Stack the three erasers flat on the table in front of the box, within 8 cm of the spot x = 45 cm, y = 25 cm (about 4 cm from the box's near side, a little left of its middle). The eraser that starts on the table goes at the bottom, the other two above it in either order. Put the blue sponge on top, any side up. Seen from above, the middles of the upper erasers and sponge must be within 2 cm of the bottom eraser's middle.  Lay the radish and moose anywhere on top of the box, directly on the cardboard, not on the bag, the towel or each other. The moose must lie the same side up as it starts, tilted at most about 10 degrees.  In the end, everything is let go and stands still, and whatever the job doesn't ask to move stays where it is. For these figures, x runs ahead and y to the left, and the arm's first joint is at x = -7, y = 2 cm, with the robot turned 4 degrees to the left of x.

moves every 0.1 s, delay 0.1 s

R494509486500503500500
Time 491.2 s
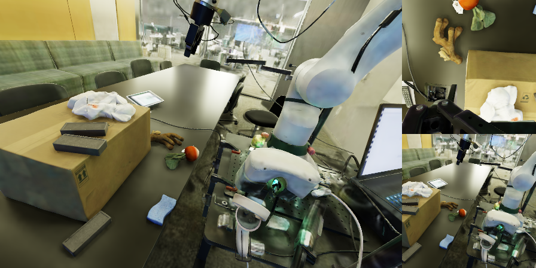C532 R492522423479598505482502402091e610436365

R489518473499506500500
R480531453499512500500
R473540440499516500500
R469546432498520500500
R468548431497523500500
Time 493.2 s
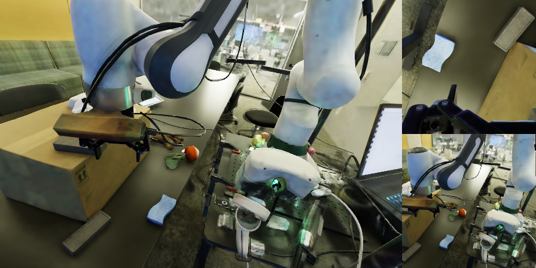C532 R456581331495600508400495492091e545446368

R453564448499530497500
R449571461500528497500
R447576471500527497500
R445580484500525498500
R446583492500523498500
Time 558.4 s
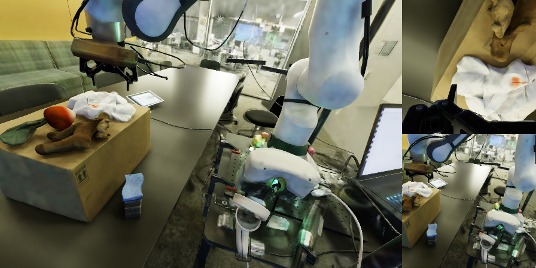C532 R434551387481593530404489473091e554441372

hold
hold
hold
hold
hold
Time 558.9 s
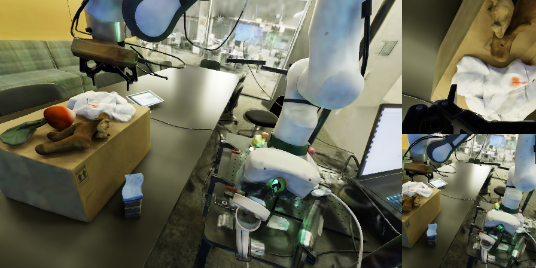C532 R434551387481593530404489473091e554441372

done
